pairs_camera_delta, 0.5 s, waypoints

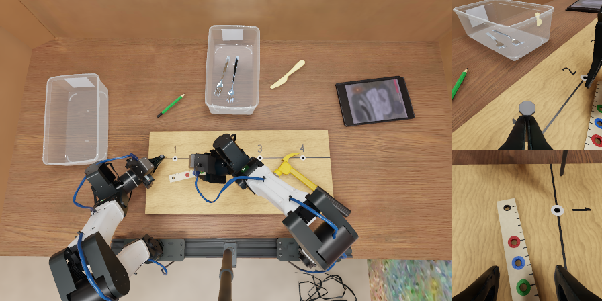R -87 61 854, -74 13 66, 0 -98 19, 45. L -207 25 826, 71 -57 41, 66 75 -8, 3. Camera 919, -2 -20 -98

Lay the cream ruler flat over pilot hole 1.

R: position x=-3 y=+7 z=+22 rotation rx=-1.1 ry=-4.1 rz=-11.7 grip=+1 | L: position x=+0 y=+0 z=+0 rotation rx=+0.0 ry=-0.1 rz=+0.0 grip=-3
